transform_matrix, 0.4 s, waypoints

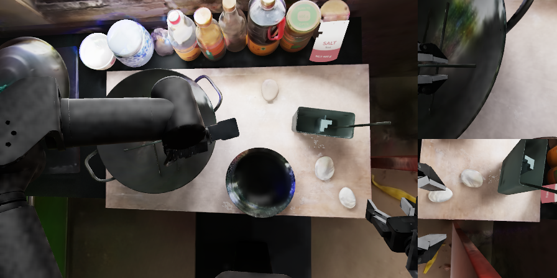R 162 -311 143, 46 4 -88, 9 -100 0, 68. L 319 199 101, 9 28 -96, -96 -24 -16, 20. Camera 280 12 871, 5 14 -99, 1 -99 -14
right matrix: 0.881 0.087 0.465 0.162 0.077 -0.996 0.040 -0.311 0.466 0.001 -0.885 0.143; gripper: 0.068
left matrix: 0.273 -0.958 0.086 0.319 -0.930 -0.240 0.278 0.199 -0.246 -0.156 -0.957 0.101; gripper: 0.020

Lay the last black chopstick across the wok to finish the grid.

right matrix: 0.881 0.088 0.464 0.162 0.078 -0.996 0.040 -0.310 0.466 0.001 -0.885 0.143
left matrix: 0.259 -0.958 0.124 0.320 -0.960 -0.241 0.144 0.164 -0.108 -0.156 -0.982 0.188
